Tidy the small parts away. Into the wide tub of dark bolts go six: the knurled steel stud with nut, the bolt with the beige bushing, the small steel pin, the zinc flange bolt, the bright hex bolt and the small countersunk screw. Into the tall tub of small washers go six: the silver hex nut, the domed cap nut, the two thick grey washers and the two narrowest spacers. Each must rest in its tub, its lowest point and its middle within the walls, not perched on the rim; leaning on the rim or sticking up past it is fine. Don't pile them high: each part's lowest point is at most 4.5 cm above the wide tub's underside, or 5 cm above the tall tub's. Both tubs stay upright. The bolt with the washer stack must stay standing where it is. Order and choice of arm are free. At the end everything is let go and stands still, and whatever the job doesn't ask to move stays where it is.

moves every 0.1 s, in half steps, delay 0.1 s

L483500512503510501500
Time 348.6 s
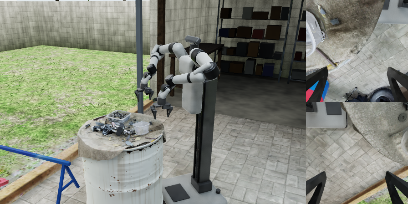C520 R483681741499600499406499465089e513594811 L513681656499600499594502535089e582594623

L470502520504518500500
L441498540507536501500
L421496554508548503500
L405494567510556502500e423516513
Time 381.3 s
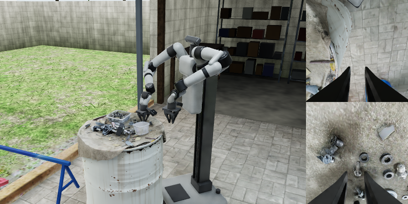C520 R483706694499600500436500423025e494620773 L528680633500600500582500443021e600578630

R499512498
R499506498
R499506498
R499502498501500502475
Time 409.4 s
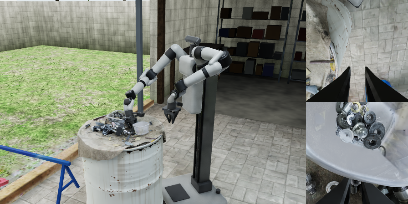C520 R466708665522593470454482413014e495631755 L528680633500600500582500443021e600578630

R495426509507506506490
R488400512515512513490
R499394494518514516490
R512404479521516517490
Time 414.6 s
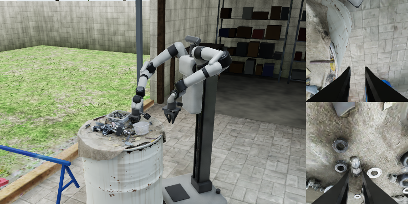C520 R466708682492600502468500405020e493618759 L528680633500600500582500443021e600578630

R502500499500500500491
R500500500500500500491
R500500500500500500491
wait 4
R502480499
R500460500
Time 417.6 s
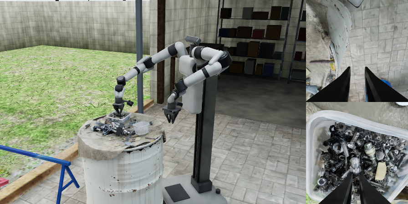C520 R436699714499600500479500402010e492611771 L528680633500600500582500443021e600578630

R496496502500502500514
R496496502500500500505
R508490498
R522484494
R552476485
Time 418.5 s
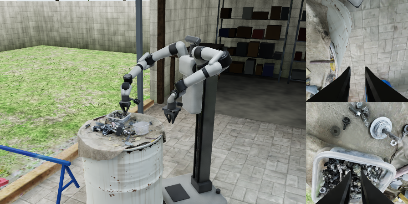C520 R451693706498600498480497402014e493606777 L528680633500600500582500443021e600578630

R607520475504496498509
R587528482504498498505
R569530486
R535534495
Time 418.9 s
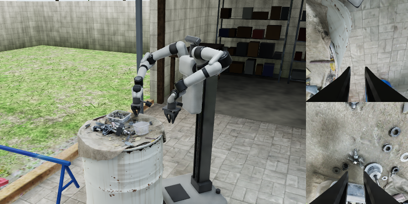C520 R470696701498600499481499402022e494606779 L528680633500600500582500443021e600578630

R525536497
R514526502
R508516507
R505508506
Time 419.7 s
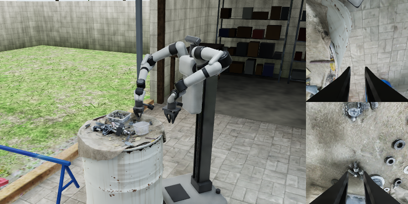C520 R473701701499600500482499402022e494608778 L528680633500600500582500443021e600578630

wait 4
R503514501
R502528499
R504532500
R504528500
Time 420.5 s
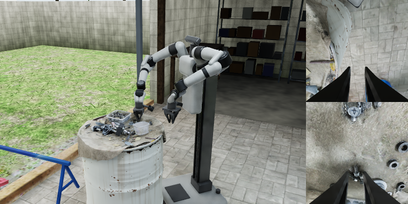C520 R473705701498600500482500402022e494610777 L528680633500600500582500443021e600578630

R502516499
R502512499
R502506499
R502506499
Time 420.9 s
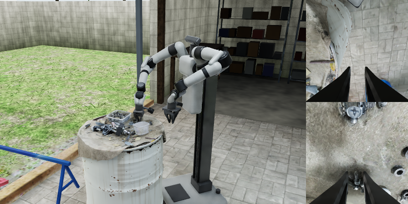C520 R473708701498600500481500402022e494612776 L528680633500600500582500443021e600578630

R502502499499498498478
R502502499499500498478
R503500501500500500492
R501500502500500500492
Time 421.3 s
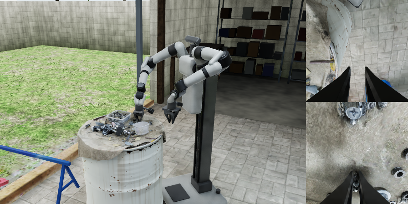C520 R473708701499600500482499402009e494612776 L528680633500600500582500443021e600578630

R500500500500500500492
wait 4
R502482504
R502466508
R487448515502512499492
R469440528502526499492
R440432538502542499492
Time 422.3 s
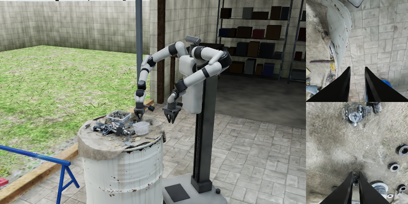C520 R474703702500600499478499402009e494609779 L528680633500600500582500443021e600578630

R420424545501552502492
R404444555501556502492
R404468564500558500492
R415510559502554499492
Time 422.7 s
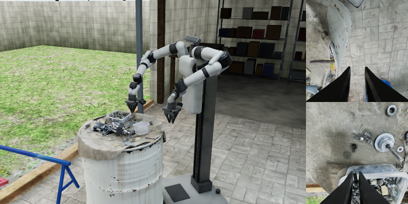C520 R459691711498600499446498416009e495603784 L528680633500600500582500443021e600578630

R429540552501550497492
R460544529498536496492
R480530505497522499492
R492506488496510500492
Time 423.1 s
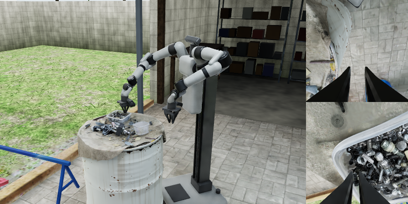C520 R447699722498600503423500436009e495607785 L528680633500600500582500443021e600578630

R493496490496504500492
R492492493
R491490495
R493490494
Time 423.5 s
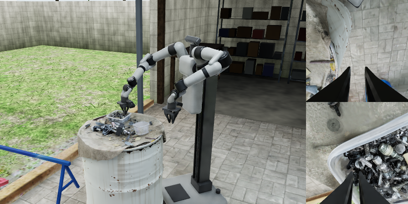C520 R447700721499600502422500438009e495609784 L528680633500600500582500443021e600578630

R493492494
R494494496
R497496497
R498498496
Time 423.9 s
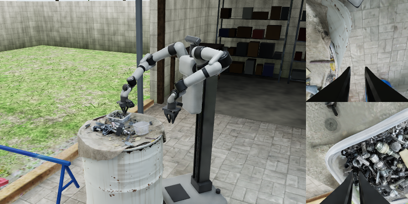C520 R446699721498600501421499439009e495609784 L528680633500600500582500443021e600578630

hold
R499498498500500500514
R499496498500500500508
R506492484500500500505
R511488471
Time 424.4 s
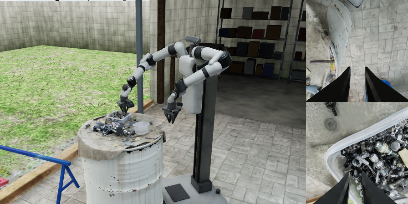C520 R446699721499600501421499439017e495608784 L528680633500600500582500443021e600578630

R520476443503500501500
R530468422
R542460399504498500500
R548460392
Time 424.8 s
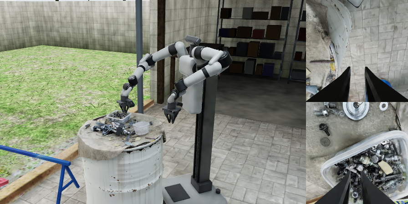C520 R448693709497600501419498441016e493608777 L528680633500600500582500443021e600578630

R548468392505498502500
R543476401507498501500
R535508422507498501509
R529534434507498501509
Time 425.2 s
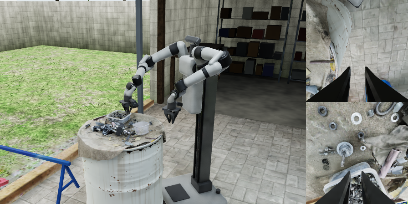C520 R455686687496600502419498441018e492609762 L528680633500600500582500443021e600578630

R524566461507500501505
R520584477507500501500
R511572495
R505550502
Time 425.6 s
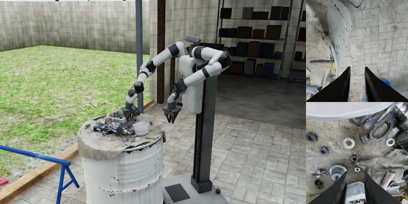C520 R458697679495600505419499442024e493615751 L528680633500600500582500443021e600578630

R503524503
R503510501
R503506501
R501504502
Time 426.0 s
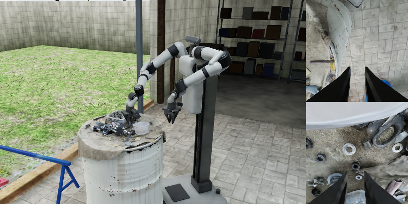C520 R459701678495600505418499442024e494618750 L528680633500600500582500443021e600578630

R500504504
R500504504
R500506504
R501502502
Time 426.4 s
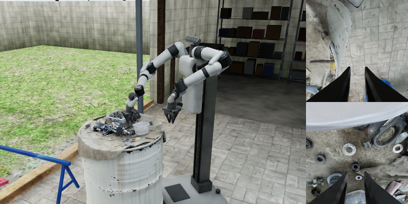C520 R459701679495600506419499442024e494618750 L528680633500600500582500443021e600578630

hold
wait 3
R499516503500504500500
R497530503500508500500
R500534504499508498500
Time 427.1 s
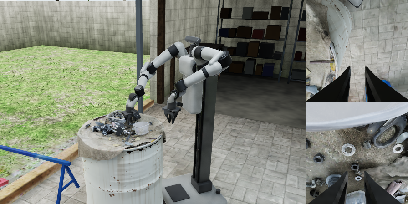C520 R458703679494600506419499442024e494619749 L528680633500600500582500443021e600578630

R499526503
R497516499
R497510497
R498504496
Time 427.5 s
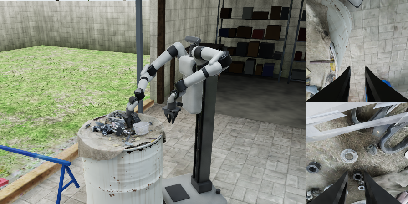C520 R459709680494600507417499444024e495622748 L528680633500600500582500443021e600578630

R498502496
R497500497499500498476
R498500495499500498476
R500500500500500500488
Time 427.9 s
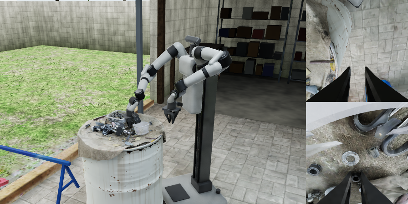C520 R459709680494600507417499444013e495622748 L528680633500600500582500443021e600578630

R500500500500500500488
R505500496499498498488
hold
hold
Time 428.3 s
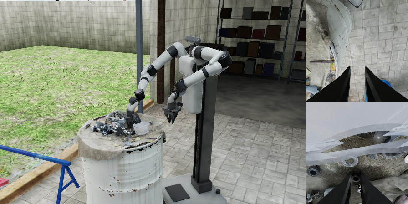C520 R459709679494600506418499443013e495622748 L528680633500600500582500443021e600578630

R500502504
R498502505
R499484503500504500490
R499468503497506499490
R507452492
R516446486498500496490
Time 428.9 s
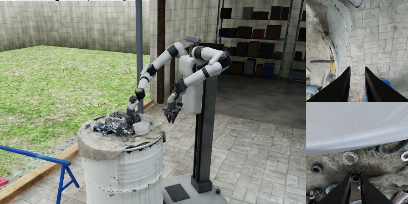C520 R460707679494600506418498443013e495621749 L528680633500600500582500443021e600578630

R534432463498494496490
R547422448498492496490
R557426437497490497490
R572434426496488495490
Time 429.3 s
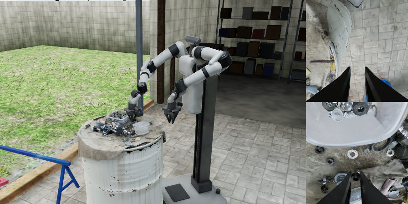C520 R463695674495600505418498442013e494615748 L528680633500600500582500443021e600578630

R571474430497490493490
R563508436498492495490
R551546453499492494490
R541568464498492496490
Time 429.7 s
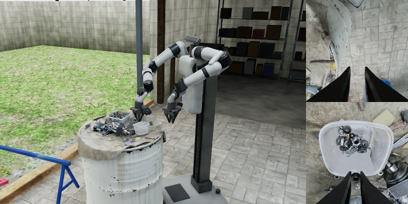C520 R476687659497600501423498436013e496613739 L528680633500600500582500443021e600578630

R526558475499494498490
R521540484
R509514487
R503502492
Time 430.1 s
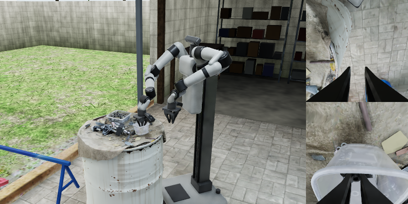C520 R481699655499600502425501434013e499620734 L528680633500600500582500443021e600578630

hold
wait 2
R501498497498500501514
R500498496498500501509
R495482502498496496507
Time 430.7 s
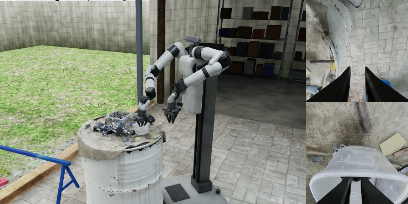C520 R481699654499600501425500433018e499620734 L528680633500600500582500443021e600578630

R491466509498492495500
R471442529496486491500
R451430547496484486500
R428456568498484486500
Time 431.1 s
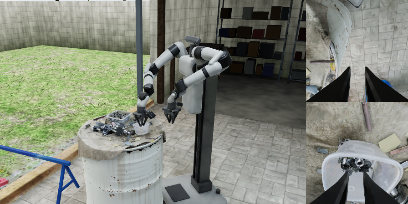C520 R480692656503600498433500426022e497617739 L528680633500600500582500443021e600578630

R423486577497482484500
R422526589498480481500
R417550593500478480500
R428554583502482481500
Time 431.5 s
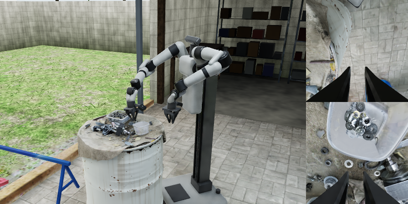C520 R464691669514599496448504415022e493614750 L528680633500600500582500443021e600578630

R441544569501484484500
R472530535500490491500
R496524506500496496500
R509510487e503498483
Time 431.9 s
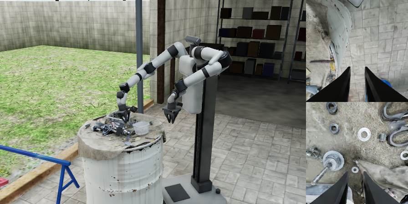C520 R453701683522598500456510411022e492618751 L528680633500600500582500443021e600578630

R504496489e502492490
R498492496
R498494496
hold
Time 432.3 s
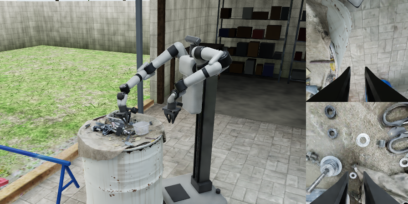C520 R454702682523597500457511410022e493618749 L528680633500600500582500443021e600578630

hold
hold
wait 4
R506510504493472503500
R511520510488446508500
